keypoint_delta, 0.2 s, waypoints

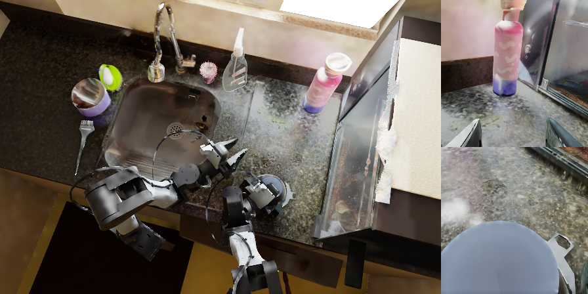R 157 1053 220, 69 42 59, 66 -1 -75, 97. L 54 943 329, 79 -5 61, 60 -14 -79, 42. Camera 1118, 0 94 33, 100 0 0

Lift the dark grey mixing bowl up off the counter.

R506499511493500504502501500 L501500500501500498495501504
